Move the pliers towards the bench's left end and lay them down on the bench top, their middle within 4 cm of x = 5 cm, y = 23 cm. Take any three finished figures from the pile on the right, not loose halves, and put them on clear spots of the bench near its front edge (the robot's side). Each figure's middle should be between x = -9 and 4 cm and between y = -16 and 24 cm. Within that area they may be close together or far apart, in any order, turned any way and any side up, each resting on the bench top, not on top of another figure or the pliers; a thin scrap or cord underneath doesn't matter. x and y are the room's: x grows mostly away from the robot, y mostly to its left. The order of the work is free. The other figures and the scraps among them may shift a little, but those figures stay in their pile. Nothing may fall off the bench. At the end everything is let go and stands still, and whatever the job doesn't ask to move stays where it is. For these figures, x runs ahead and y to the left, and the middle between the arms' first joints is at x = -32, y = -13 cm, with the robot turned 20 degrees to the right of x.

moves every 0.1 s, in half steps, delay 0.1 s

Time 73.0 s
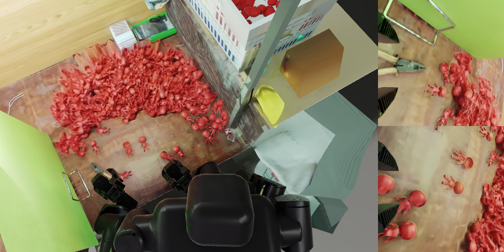C572 R470786297452572550571499570048e575762260 L396785286438564545562504578066e427725175

R505476498
R500490500
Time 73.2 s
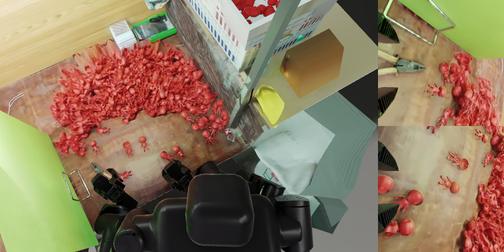C572 R471784297452572550571499570048e575762260 L396785286438564545562504578066e427725175

hold
hold
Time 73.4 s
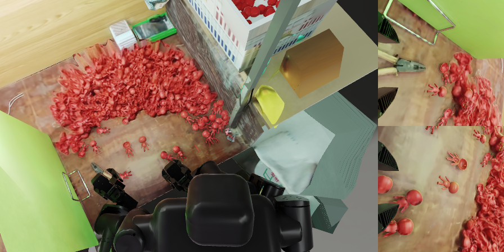C572 R471783297452572550571499570048e574762260 L396785286438564545562504578066e427725175

hold
hold
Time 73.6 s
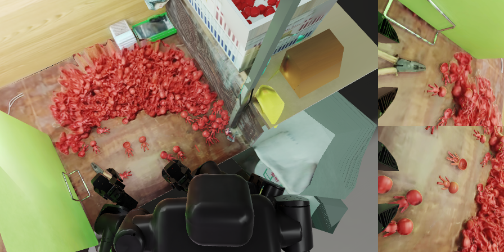C572 R471783297452572550572500570048e574762260 L396785286438564545562504578066e427725175

hold
hold
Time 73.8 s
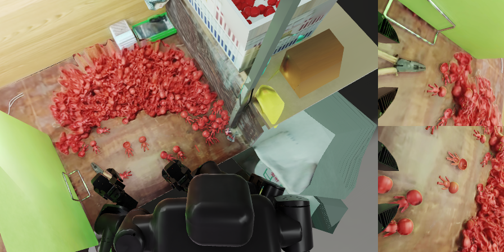C572 R471783297452572550572500570048e574762259 L396785286438564545562504578066e427725175

hold
hold
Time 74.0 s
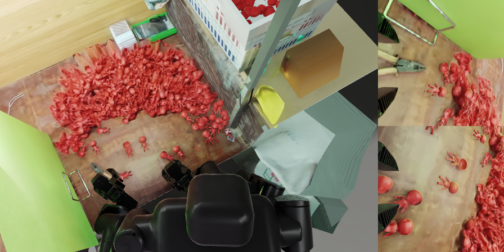C572 R471783297452572550572500570048e574762259 L396785286438564545562504578066e427725175

hold
hold
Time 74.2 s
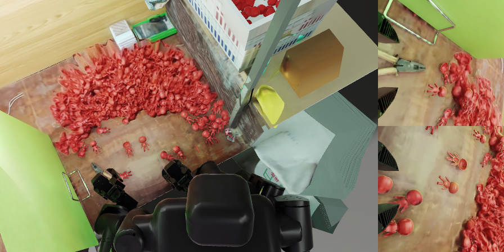C572 R471783297452572550572500570048e574762259 L396785286438564545562504578066e427725175

hold
hold
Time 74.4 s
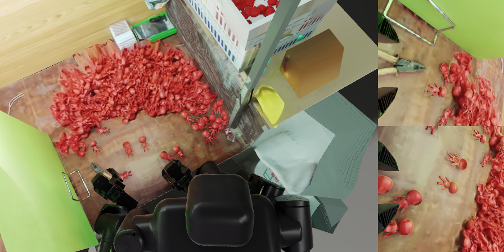C572 R471783297452572550572500570048e574762259 L396785286438564545562504578066e427725175

done
